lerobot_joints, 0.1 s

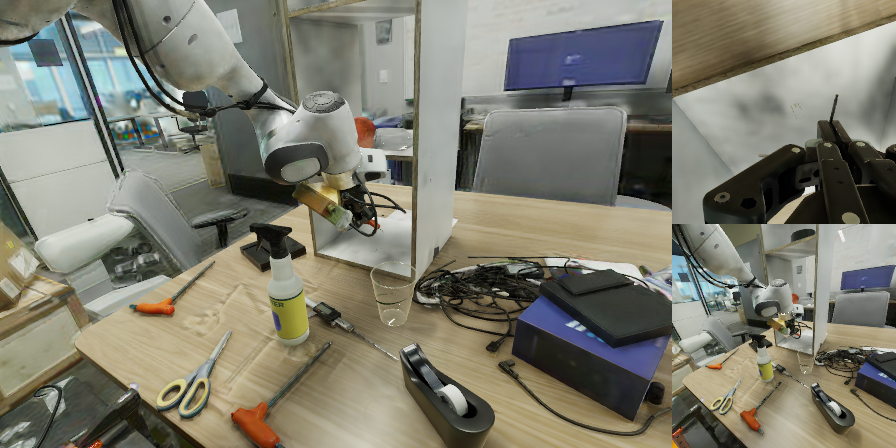R joints 23 40 -18 -102 61 164 -28, 749 57 147, 46 15 -87, 20 94 27, 2. Camera 125 -341 486, 73 54 -42, 56 -82 -8
{"j1.pos": 23.0, "j2.pos": 40.3, "j3.pos": -18.2, "j4.pos": -101.9, "j5.pos": 60.8, "j6.pos": 163.7, "j7.pos": -28.5, "grip.pos": 2}

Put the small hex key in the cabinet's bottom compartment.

{"j1.pos": 23.2, "j2.pos": 48.6, "j3.pos": -15.7, "j4.pos": -95.5, "j5.pos": 62.0, "j6.pos": 175.2, "j7.pos": -32.6, "grip.pos": 0}
